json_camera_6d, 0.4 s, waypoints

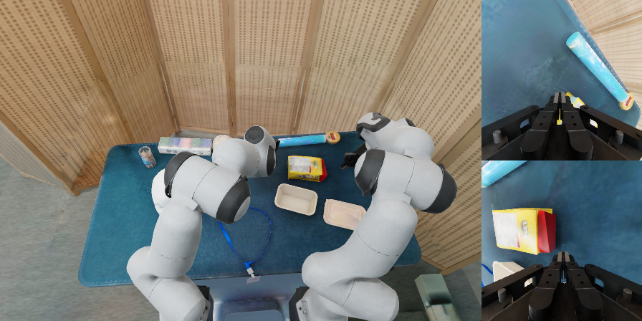R 463 25 1300, -47 46 75, 88 33 35, 2. L 142 -28 1311, 29 18 94, 61 -79 -4, 1. Camera 1198, -1 -57 -82
{"right": {"position": [0.463, 0.025, 1.300], "rotation": [0.086, -0.823, 0.562, 0.879, 0.329, 0.346], "gripper": 0.002}, "left": {"position": [0.142, -0.028, 1.311], "rotation": [-0.736, -0.585, 0.341, 0.611, -0.791, -0.037], "gripper": 0.001}}

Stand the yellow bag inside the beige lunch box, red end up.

{"right": {"position": [0.452, 0.008, 1.312], "rotation": [0.080, -0.817, 0.570, 0.898, 0.308, 0.314], "gripper": 0.000}, "left": {"position": [0.161, -0.018, 1.328], "rotation": [-0.747, -0.571, 0.340, 0.597, -0.801, -0.033], "gripper": 0.000}}
